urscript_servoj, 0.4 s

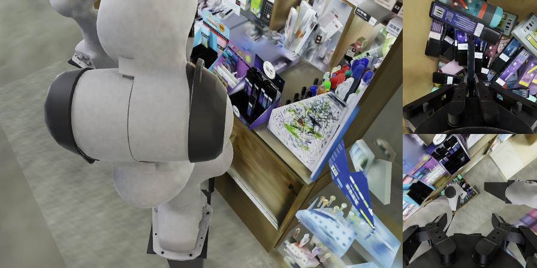R joints -1 -40 0 -134 0 92 44, 184 -102 429, -1 -3 -100, -54 -84 3, 85. L joints 1 60 -4 -122 -21 183 73, 240 -22 -220, -3 -3 -100, -40 92 -1, 11. Camera -125 -739 925, 27 52 -81, 88 -47 0
servoj([-0.0180, -0.7003, 0.0013, -2.3358, -0.0076, 1.6104, 0.7722]) # right
rq_move(0) # right
servoj([0.0104, 1.0449, -0.0678, -2.1363, -0.3726, 3.1901, 1.2798]) # left
rq_move(223) # left

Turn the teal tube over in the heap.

servoj([0.0546, 1.0057, -0.1173, -2.1515, -0.3673, 3.1388, 1.2892]) # left
rq_move(254) # left
